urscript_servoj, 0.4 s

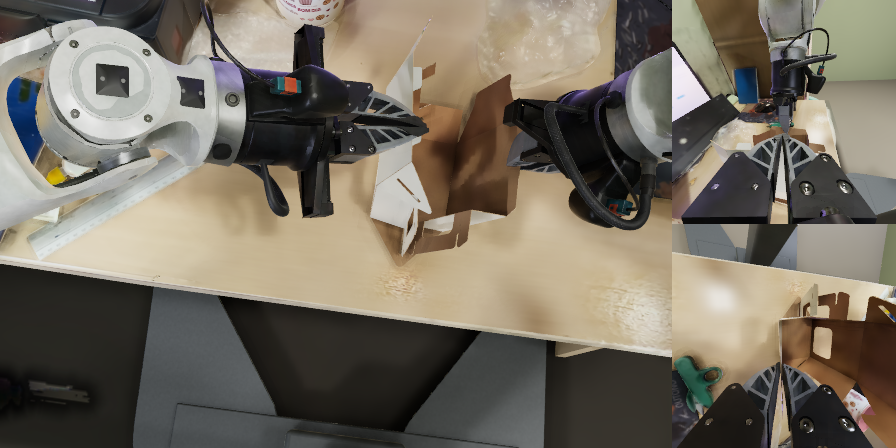R joints -148 45 120 -110 -17 -27 17, 368 -120 117, 3 40 -91, 4 91 40, 2. L joints 37 -23 -16 -124 -50 14 -23, 340 -6 218, 21 -87 -44, -98 -17 -11, 0. Camera 105 22 811, 24 3 -97, 13 -99 0
servoj([-2.5813, 0.7854, 2.0904, -1.9270, -0.2881, -0.4734, 0.2975]) # right
rq_move(249) # right
servoj([0.6445, -0.3986, -0.2780, -2.1678, -0.8744, 0.2493, -0.3985]) # left
rq_move(255) # left

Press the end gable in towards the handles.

rq_move(255) # right
servoj([0.7445, -0.4248, -0.3127, -2.1117, -0.9600, 0.1724, -0.3254]) # left
